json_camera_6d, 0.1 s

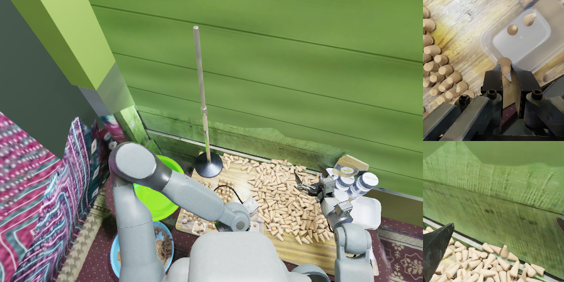R 376 109 1007, -24 -69 68, 96 -25 9, 101. L 121 337 1041, 17 35 92, 67 65 -37, 10. Camera 1176, -2 -50 -87
{"right": {"position": [0.376, 0.109, 1.007], "rotation": [-0.107, -0.682, -0.724, 0.964, -0.250, 0.093], "gripper": 0.101}, "left": {"position": [0.121, 0.337, 1.041], "rotation": [0.727, -0.676, 0.121, 0.665, 0.650, -0.368], "gripper": 0.010}}

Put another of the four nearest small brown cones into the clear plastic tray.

{"right": {"position": [0.376, 0.109, 1.007], "rotation": [-0.107, -0.682, -0.724, 0.964, -0.250, 0.093], "gripper": 0.101}, "left": {"position": [0.169, 0.342, 1.041], "rotation": [0.723, -0.684, 0.100, 0.662, 0.644, -0.382], "gripper": 0.005}}
